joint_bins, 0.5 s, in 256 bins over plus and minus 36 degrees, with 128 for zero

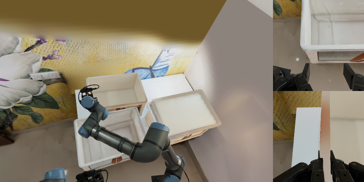R joints -32 -125 -66 -54 66 40, 635 190 274, 56 12 -82, 21 -98 1, 12. L joints -163 -58 -114 -95 123 -85, 89 125 375, 53 11 -84, 21 -98 0, 58. Camera -12 3 1342, 56 -16 -81, -9 -99 13

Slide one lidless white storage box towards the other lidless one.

135 121 139 120 125 135 0 128 128 128 128 128 128 168
